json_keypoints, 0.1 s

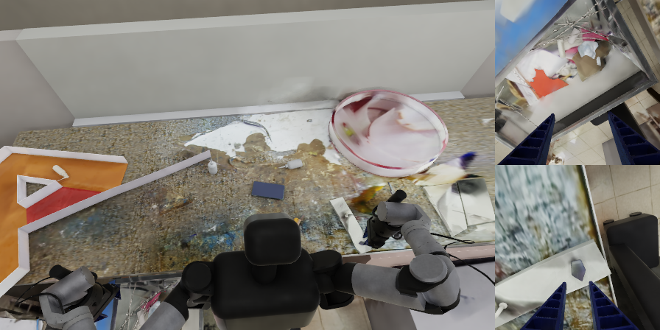R 159 -453 51, 2 0 -100, -97 26 -2, 27. L -4 548 68, -1 0 -100, 81 -58 -1, 64. Camera -183 46 1166, 57 -3 -82, -8 -100 -2
{"right": {"points": [157.0, -452.2, 171.3, 181.8, -458.8, 51.7, 136.1, -446.7, 50.9]}, "left": {"points": [-3.3, 548.0, 188.2, 29.9, 524.1, 67.9, -38.2, 572.8, 68.5]}}

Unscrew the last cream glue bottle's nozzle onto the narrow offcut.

{"right": {"points": [156.8, -453.0, 169.5, 182.2, -459.8, 49.9, 135.4, -447.3, 49.1]}, "left": {"points": [-3.1, 548.1, 188.1, 30.0, 524.2, 67.8, -38.0, 572.8, 68.5]}}
